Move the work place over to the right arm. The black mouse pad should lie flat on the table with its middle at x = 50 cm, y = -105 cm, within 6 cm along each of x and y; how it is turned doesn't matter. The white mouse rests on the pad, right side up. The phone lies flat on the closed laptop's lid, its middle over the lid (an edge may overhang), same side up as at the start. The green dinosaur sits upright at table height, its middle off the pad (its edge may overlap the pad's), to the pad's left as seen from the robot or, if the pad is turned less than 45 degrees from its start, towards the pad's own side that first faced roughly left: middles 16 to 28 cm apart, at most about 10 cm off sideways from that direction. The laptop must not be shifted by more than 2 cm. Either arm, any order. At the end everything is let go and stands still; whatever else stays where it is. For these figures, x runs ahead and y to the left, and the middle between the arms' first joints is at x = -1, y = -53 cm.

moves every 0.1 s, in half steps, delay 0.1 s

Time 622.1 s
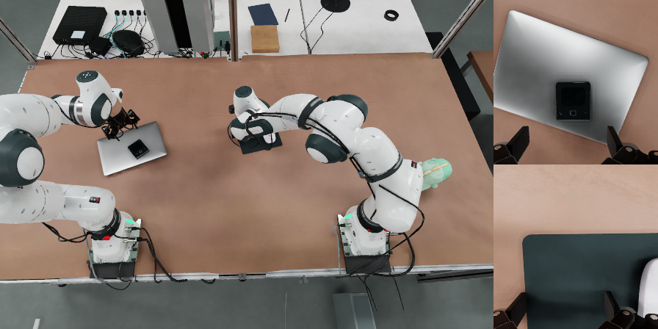C564 R504806433504600501597495525089e567672361 L371766413500600500575500566089e362633315

R548500509
R540500509
R538500509500502498500
R536500509
R534500511
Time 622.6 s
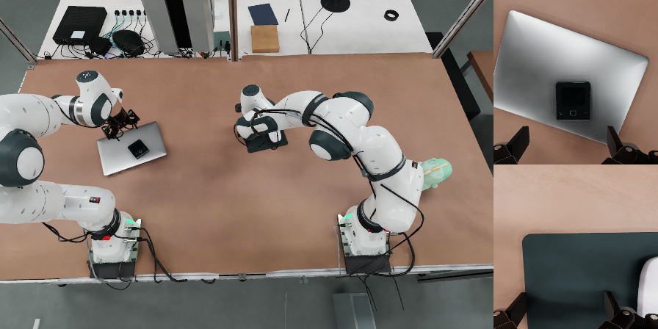C564 R511806435505600501597495525089e569669361 L371766413500600500575500566089e362633315

R532500511
R532500511
R532500511
R528500509
R522500507
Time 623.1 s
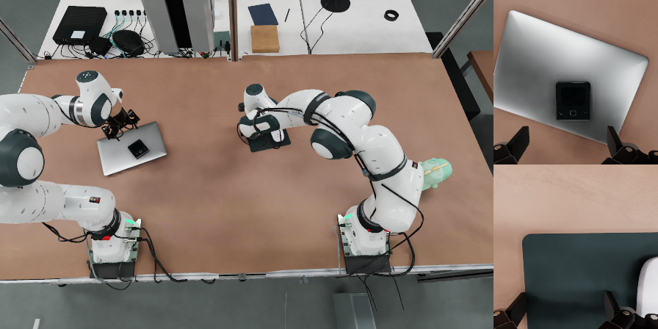C564 R514806436505600501597495524089e570668361 L371766413500600500575500566089e362633315

R516500506
R512500504
R512500506
R512500506
R510500504
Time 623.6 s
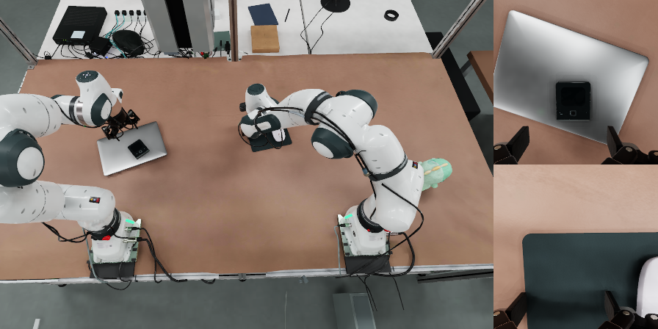C564 R516806436505600501597495524089e571667361 L371766413500600500575500566089e362633315

R506500504
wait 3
R506500502
R510500502
R518500505
R524500505
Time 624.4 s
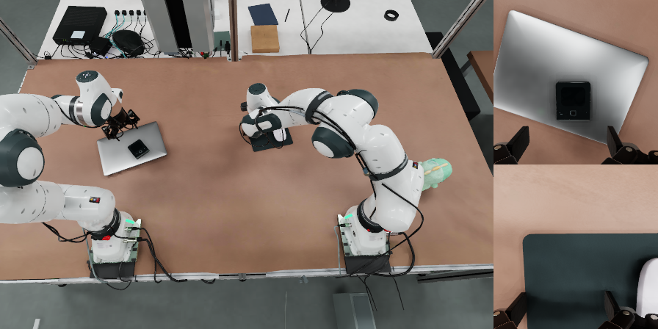C564 R517806437505600501597495524089e571667362 L371766413500600500575500566089e362633315

R532500507
R538500507
R542500507
R546500505500502500500
R552500505
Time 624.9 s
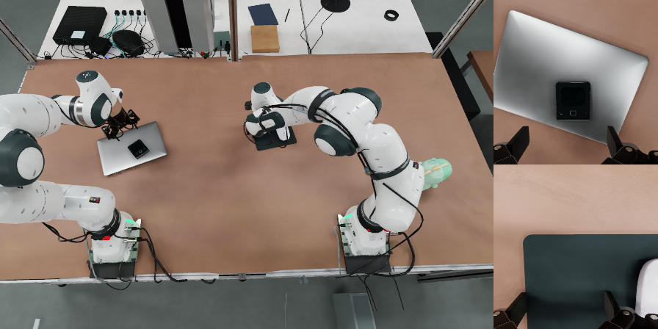C564 R523806438505600501597495524089e574665362 L371766413500600500575500566089e362633315

R556500506
R558500506
R560500508
R558500508
R558500508
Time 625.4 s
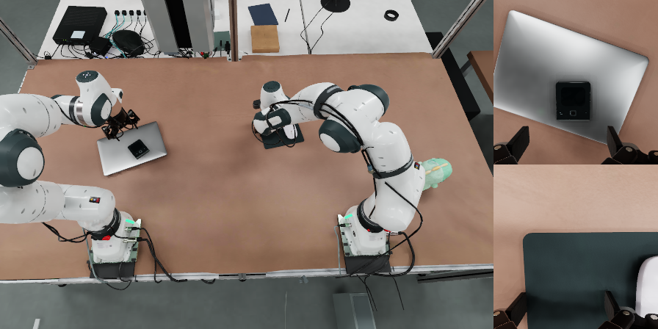C564 R532806440505600501597495523089e577663363 L371766413500600500575500566089e362633315

R558500510
R556500510500502500500
R556500510
R554500508
R540500505
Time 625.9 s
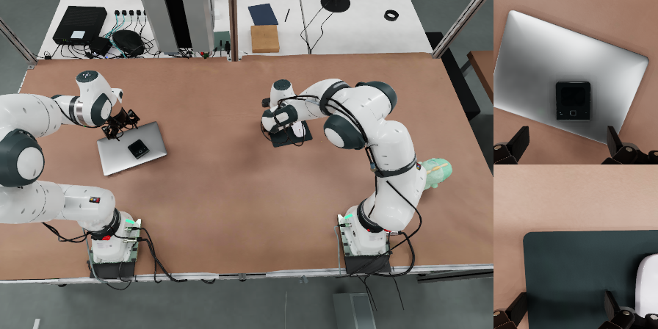C564 R543806442505600501597495523089e580660364 L371766413500600500575500566089e362633315

R534500505
R528500505
R524500505
R524502505500502500500
R518502505
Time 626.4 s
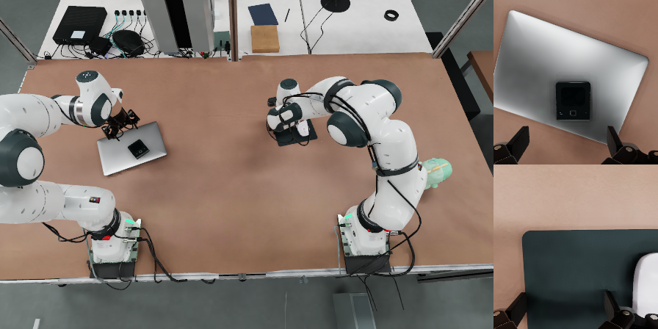C564 R549806443505600501597495523089e582659365 L371766413500600500575500566089e362633315

R518502505
R518502505
R520502505
R518502505
R514502502
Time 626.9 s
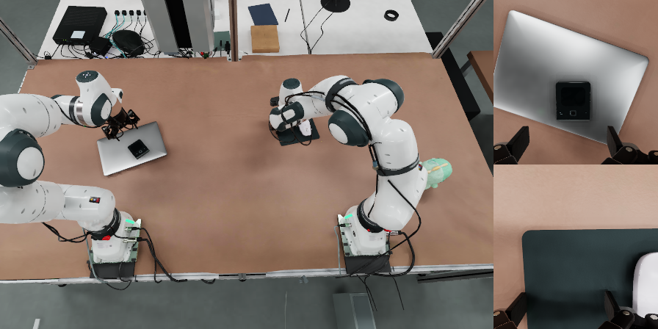C564 R552806444505600501597494522089e583658365 L371766413500600500575500566089e362633315

R508502502
R504502502
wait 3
R506502504
R512502504
R518502507500502502500
R522502509
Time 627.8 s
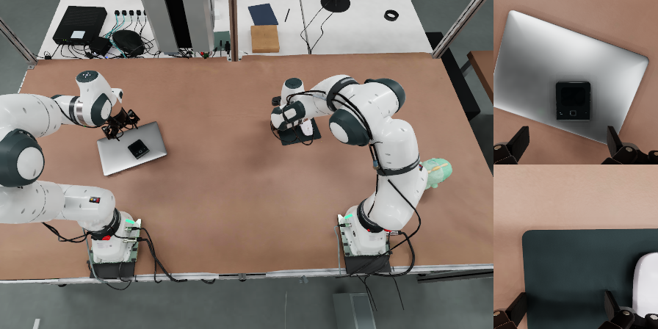C564 R554806444505600501597494522089e584658366 L371766413500600500575500566089e362633315

R528502509500504500500
R532500511
R536500511
R540500511500502500500
R546502513500504500500
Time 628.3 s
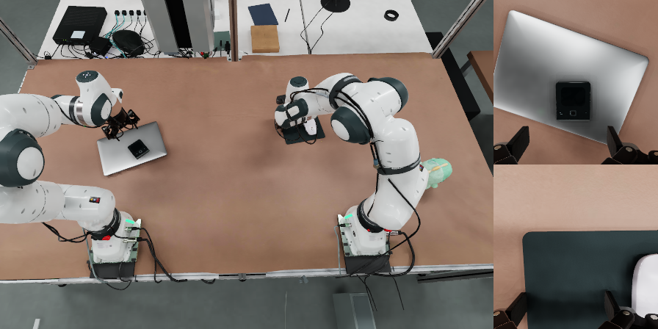C564 R560806447505600501598495521089e586658367 L371766413500600500575500566089e362633315

R550502513
R554502514
R554502512500504500500
R554502510
R554502510
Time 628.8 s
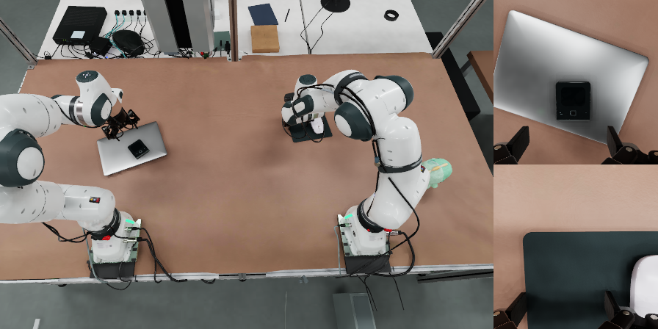C564 R569806449505600501598495519089e589657369 L371766413500600500575500566089e362633315

R554502510500504500500
R554502510
R554502510500504500500
R554502510
R554502510500504500500
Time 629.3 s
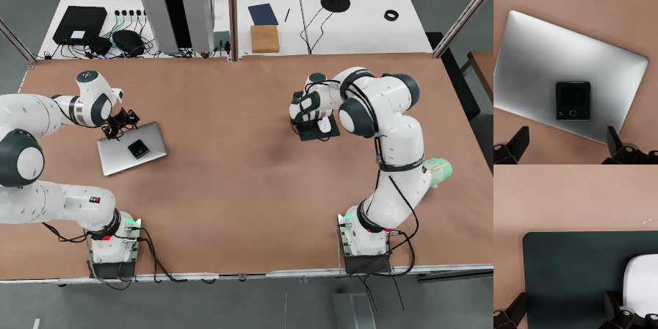C564 R581806451505600501598494517089e593656370 L371766413500600500575500566089e362633315

R554502510
R554502508500504502500
R554502508
R554502508500504500500
R554502510
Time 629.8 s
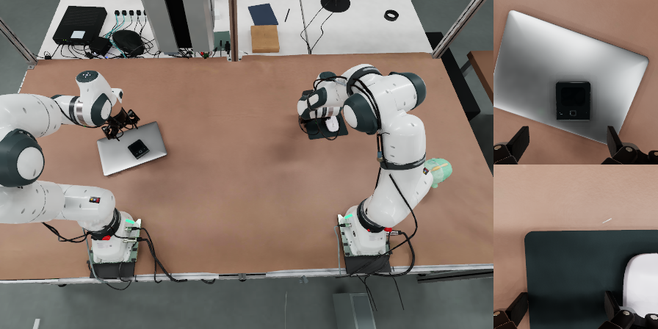C564 R590806453505600501599495515089e596655372 L371766413500600500575500566089e362633315

R552502509500504500500
R552502509
R546502509
R538502507500504500500
R526494507
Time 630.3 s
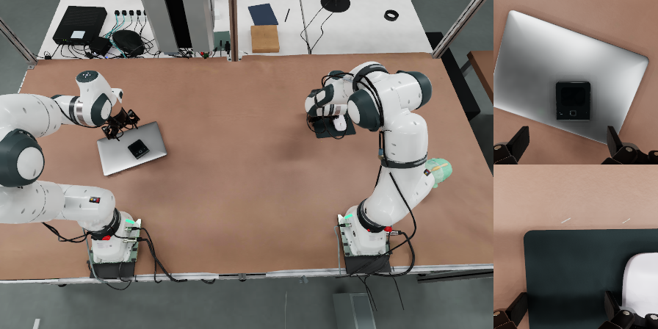C564 R600806454505600500599495513089e599655373 L371766413500600500575500566089e362633315

R516486504
R504446504
R496406504
R490368500
R484344496
